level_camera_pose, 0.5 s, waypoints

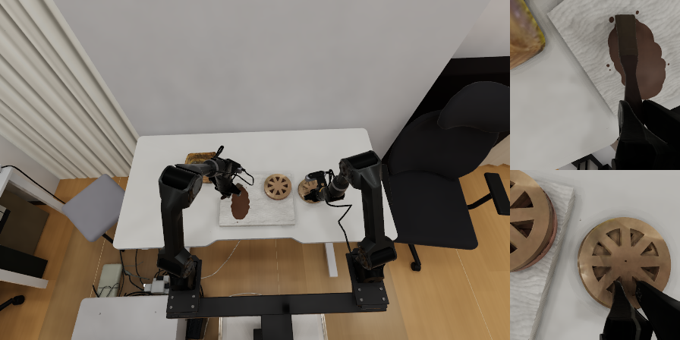R 243 1122 532, -11 91 41, 97 0 25, 22. L -146 1039 501, -1 100 -2, 86 0 -51, 19. Camera 1166, -2 86 51, 100 3 0
R561780383489591541597500525022 L463760375499600498586500449019

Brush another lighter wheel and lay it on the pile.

R562784383489591540597500524021 L463760375499600498586500448000
